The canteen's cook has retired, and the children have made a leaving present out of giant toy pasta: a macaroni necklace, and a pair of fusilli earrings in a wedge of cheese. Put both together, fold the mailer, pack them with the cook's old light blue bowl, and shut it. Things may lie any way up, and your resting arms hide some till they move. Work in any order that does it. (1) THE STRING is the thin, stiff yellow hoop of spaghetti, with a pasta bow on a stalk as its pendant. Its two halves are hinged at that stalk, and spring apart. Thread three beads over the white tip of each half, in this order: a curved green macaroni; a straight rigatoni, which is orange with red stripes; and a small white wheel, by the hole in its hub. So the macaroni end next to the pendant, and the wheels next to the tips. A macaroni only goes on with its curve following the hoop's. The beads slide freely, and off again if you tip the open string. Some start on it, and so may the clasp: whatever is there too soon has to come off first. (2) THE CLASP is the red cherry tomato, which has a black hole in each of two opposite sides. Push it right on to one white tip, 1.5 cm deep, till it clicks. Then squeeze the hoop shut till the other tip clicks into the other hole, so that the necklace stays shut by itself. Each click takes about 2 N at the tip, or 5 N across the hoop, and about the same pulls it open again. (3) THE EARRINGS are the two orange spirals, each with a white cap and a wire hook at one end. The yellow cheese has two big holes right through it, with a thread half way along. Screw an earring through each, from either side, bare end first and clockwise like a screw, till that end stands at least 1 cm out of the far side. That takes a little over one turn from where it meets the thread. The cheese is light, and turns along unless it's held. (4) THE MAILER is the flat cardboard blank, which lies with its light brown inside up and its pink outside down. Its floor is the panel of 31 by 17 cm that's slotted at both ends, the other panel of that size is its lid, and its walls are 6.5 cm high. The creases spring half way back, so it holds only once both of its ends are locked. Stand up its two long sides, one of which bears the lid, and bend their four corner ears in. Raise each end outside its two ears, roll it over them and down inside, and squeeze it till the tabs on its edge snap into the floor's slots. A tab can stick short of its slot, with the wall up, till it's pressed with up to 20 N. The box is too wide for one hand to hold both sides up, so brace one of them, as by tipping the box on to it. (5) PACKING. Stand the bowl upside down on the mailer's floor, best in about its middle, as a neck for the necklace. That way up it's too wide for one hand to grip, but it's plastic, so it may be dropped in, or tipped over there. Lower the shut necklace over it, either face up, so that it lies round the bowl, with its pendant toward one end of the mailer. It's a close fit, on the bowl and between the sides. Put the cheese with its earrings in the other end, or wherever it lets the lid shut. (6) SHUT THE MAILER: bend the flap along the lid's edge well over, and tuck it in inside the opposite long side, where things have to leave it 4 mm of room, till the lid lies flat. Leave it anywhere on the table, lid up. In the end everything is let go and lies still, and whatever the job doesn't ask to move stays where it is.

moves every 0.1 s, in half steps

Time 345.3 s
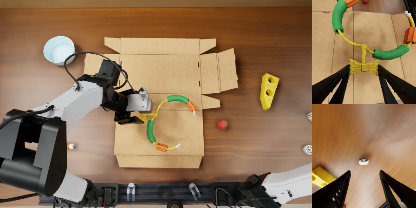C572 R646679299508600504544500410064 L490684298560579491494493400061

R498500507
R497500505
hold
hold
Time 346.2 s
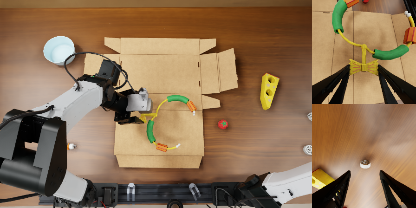C572 R646682300506600505543502410064 L490684298560579491494493400061

R493546496492500508500
R495534497495500505500
R496528499
R495534497495498505500
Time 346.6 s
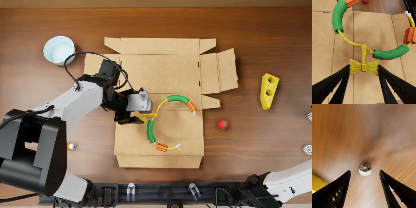C572 R647689300503600502543501410064 L490684298560579491494493400061

R490534494493498506500
R490530494493498506500
R493524496
R493522498
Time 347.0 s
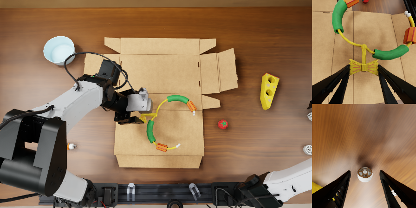C572 R647693300501600501543500410064 L490684298560579491494493400061

R493522496497498503500
R490524492495498505500
R490520492495498505500
R490514494495498503500
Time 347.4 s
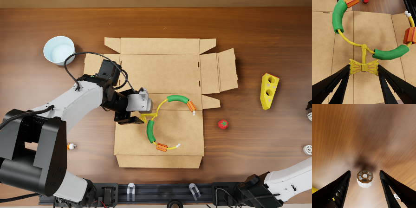C572 R646695300500600500543500410064 L490684298560579491494493400061

R491508496
R493506496
R493504496
R493504496
R493504496
R495504495
R495504495
R497504495
R497504497
R497504497
R497504497
R497502497
R497502497
R497502497
R497502497
hold
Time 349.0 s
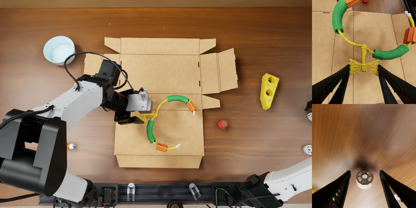C572 R646696299499600499543500410064 L490684298560579491494493400061

hold
hold
hold
R502498500500500500461
R502498500500500500461
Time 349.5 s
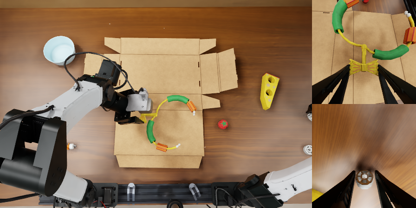C572 R646696299499600499543499410038 L490684298560579491494493400061

R494462499502498500482
R487426497502496500495
R465422498503490495495
R455422511509482487495
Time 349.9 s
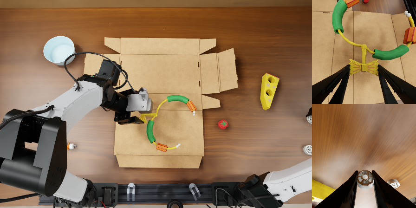C572 R641691296496600496545498411031 L490684298560579491494493400061

R434438510507478488505
R422460501502476491500
R421470497502476493500
R423470496502476491500
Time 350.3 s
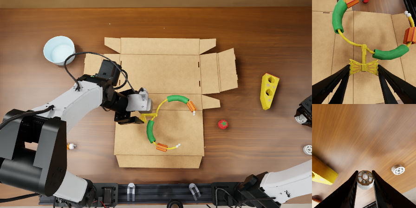C572 R628687295497600494556497417031 L490684298560579491494493400061

R425468498504476491500
R425470498504476491500
R425472498504476491500
R423474498504476491500
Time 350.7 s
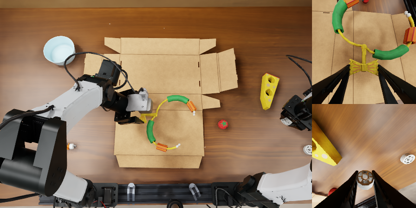C572 R612685293500600492569494427031 L490684298560579491494493400061

R423474498504478493500
R423474496504480493500
R450478498505490495500
R448480498505490495500
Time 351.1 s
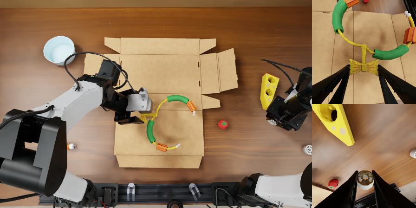C572 R600683293503600493577493437031 L490684298560579491494493400061

R438482492503488495500
R420480491503484495500
R448480496505492495500
R448480496503492495500
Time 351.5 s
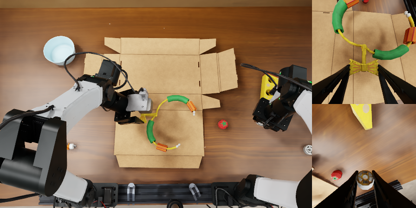C572 R589682291505600492584491446031 L490684298560579491494493400061

R438482492501490496500
R421482490503484495500
R447482494505494497500
R449482492505494497500
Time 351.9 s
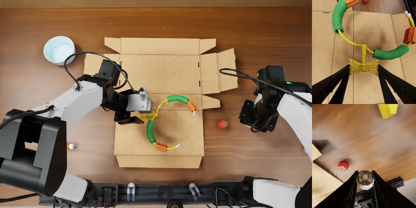C572 R579681290507599492589490455031 L490684298560579491494493400061

R438482491503492497500
R421482489501486498500
R447484494504494499500
R446484497506494499500
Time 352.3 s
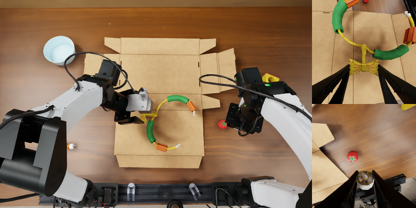C572 R567680287509599490593488465031 L490684298560579491494493400061

R435480497506492499500
R419478495504486499500
R443478504506494501500
R441476510508494500500
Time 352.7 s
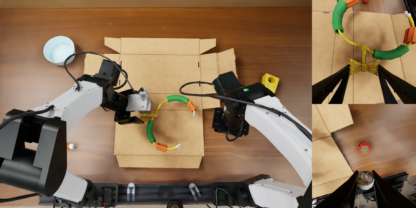C572 R557679284512599490596486475031 L490684298560579491494493400061

R430478507506492501500
R413478505504486501500
R438480509504494501500
R436480509504494501500
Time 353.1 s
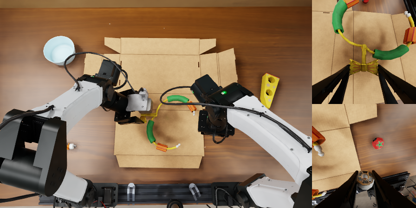C572 R546678283515598490598484485031 L490684298560579491494493400061

R430480507504492501500
R423480507505490503500
R434480506505494503500
R454492515
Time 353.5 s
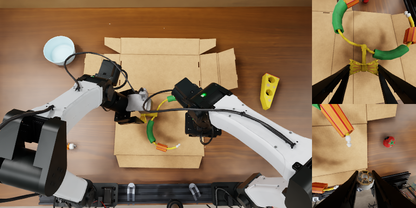C572 R537677282517598491598483493031 L490684298560579491494493400061

R469502524503502505500
R478508528503502505500
R479504530505502505500
R480500528506500507500
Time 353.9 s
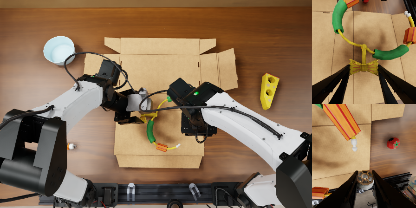C572 R535680284518598490598481494031 L490684298560579491494493400061

R482500529506500507500
R482500529506500507500
R484502529505500505500
R484498527505502505500
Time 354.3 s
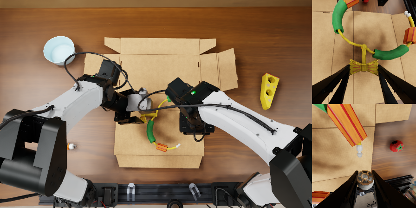C572 R534682285518598490598482495031 L490684298560579491494493400061

R488492526505502505500
R487488524506502507500
R487488524508502506500
R489488521508502506500
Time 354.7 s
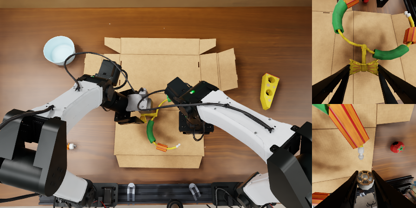C572 R534682286518598490598482495031 L490684298560579491494493400061

R489488521505502505500
R492488516505502505500
R495492512
hold
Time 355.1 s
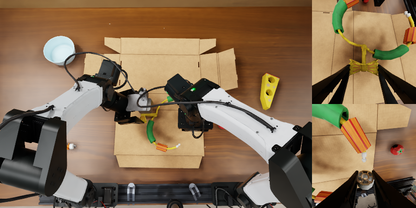C572 R533681288516598492598484494031 L490684298560579491494493400061

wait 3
R498498509496500501500
R498498517495500503500
R497500519493500504500
R500506510488498501500
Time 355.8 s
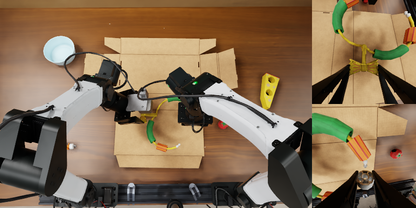C572 R532680292513599493599486493031 L490684298560579491494493400061

R499506506486496501500
R499506506486496501500
R499506506486496503500
R500506500488498503500
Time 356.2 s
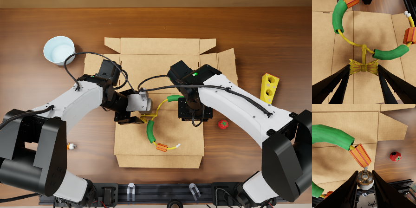C572 R532680295513599489599487494031 L490684298560579491494493400061

R501506494490498500500
R500506490492498500500
R498506490494498499500
R500506490494500499500
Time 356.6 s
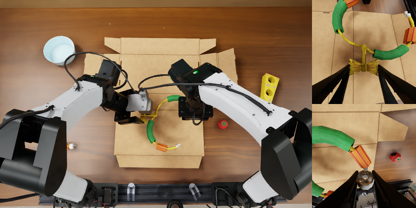C572 R532680295512599488599487495031 L490684298560579491494493400061

R500506490494500499500
R500506492
R499504494
R499502496
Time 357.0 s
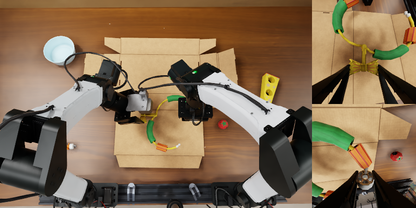C572 R532681294512598486599487496031 L490684298560579491494493400061

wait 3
R499500506504500499500
R499500513506498499500
R500502516508498498500
R501502522512498497500
R502500524514498497500
R506498523513498495500
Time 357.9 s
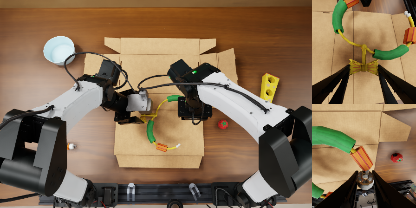C572 R532681295512598487599487496031 L490684298560579491494493400061

R506498523511498495500
R507498519511498495500
R504498517509498496500
R504498517509498496500
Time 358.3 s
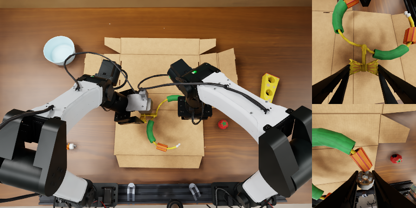C572 R532681296512599488599487496031 L490684298560579491494493400061

R504498517509498496500
R504498516509498496500
R504498516509498496500
R505498513507500496500
R505498511
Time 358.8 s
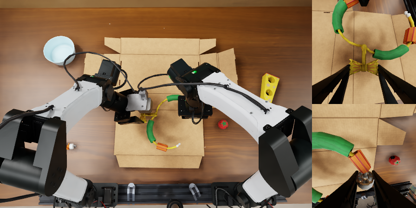C572 R533681298514599491599485496031 L490684298561579491495492400061

R501498506
hold
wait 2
R499498504502498501500
R499498513506496501500
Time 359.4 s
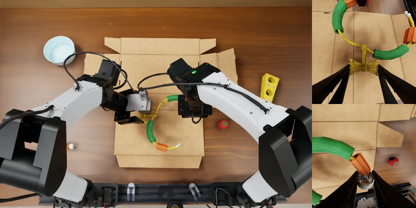C572 R533681299515599493599485496031 L490684298561579491494493400061

R499498515506494501500
R500498518508486498500
R499498523508480498500
R497500523510476498500
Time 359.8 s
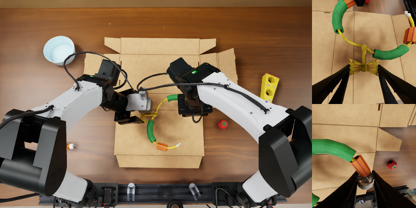C572 R533681301516599497599484502031 L490684298561579491495492400061

R498500515506482501500
R498500509502490500500
hold
hold
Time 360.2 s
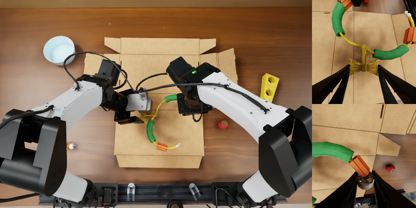C572 R533681302516599500598484507031 L490684298561579491494493400061

hold
R500500500500498500522
R500500500500500500522
R495462497500500500512
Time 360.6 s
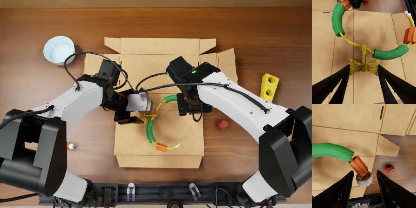C572 R533680303516599500598484508052 L490685298560580491494493400061

R490424494
R523408486511504501500
R553408474525506502500
R579430462529508501505
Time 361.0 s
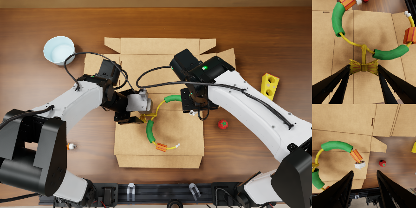C572 R536666302515599508599485506053 L490685298560580491494493400061

R593460452524510496505
R598488453518510491500
R570500464513506493500
R570502466515504492500
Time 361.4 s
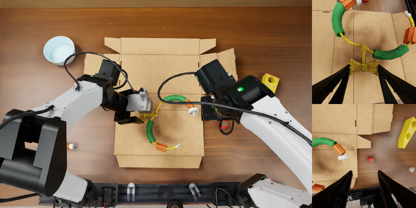C572 R547662297517597518599483500056 L490685298560580491494493400061

R577504462517504494500
R592504455519506493500
R568504465513504495500
R566510465511502493506
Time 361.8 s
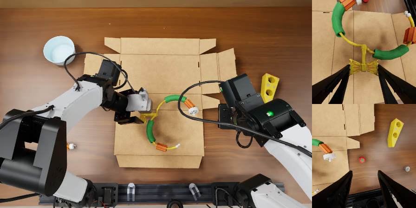C572 R559660292519594529598482494056 L490684298560579491494493400061

R573518461513504493506
R586516454517504492500
R563514464513502493500
R561518464511500493500
